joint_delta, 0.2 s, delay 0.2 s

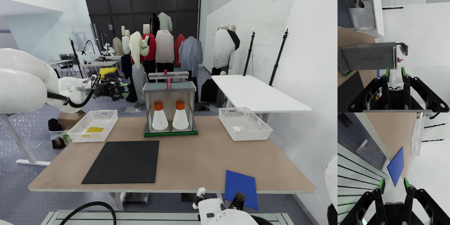R joints 45 -14 43 -167 -42 107 66, 190 -259 19, 70 -56 -45, 35 -28 89, 57. L joints -4 28 17 -91 -93 79 30, 675 235 290, 5 -100 0, 0 0 100, 36. Camera -102 -43 547, 88 4 -47, 3 -100 -4

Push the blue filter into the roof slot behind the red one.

R463796497587336273725501 L500500500500500500500501
